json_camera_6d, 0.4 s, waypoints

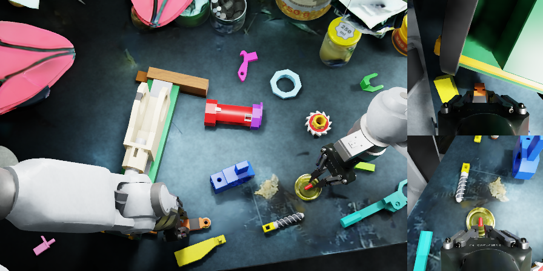R 242 108 1293, -36 48 80, -49 -83 27, 12. L -38 193 1262, 26 26 93, -12 -95 30, 23. Camera 1278, 0 -31 -95
{"right": {"position": [0.242, 0.108, 1.293], "rotation": [-0.789, 0.297, -0.537, -0.494, -0.826, 0.270], "gripper": 0.012}, "left": {"position": [-0.038, 0.193, 1.262], "rotation": [-0.958, 0.188, 0.218, -0.118, -0.946, 0.301], "gripper": 0.023}}

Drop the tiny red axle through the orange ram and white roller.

{"right": {"position": [0.242, 0.104, 1.282], "rotation": [-0.790, 0.297, -0.537, -0.495, -0.826, 0.270], "gripper": 0.000}, "left": {"position": [-0.039, 0.193, 1.262], "rotation": [-0.957, 0.189, 0.219, -0.117, -0.946, 0.302], "gripper": 0.000}}
